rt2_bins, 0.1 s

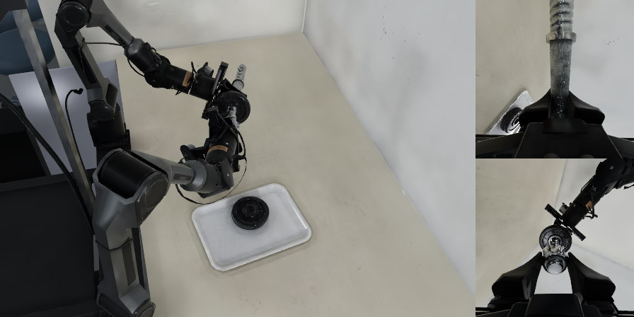R 285 67 225, 36 91 -22, -23 32 92, 46. L 346 190 191, 88 -36 -32, 37 8 93, 22. Camera 98 -745 994, 17 66 -73, 97 -25 0

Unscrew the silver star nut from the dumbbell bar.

0 128 127 128 115 97 137 142 128 128 128 128 128 128 255
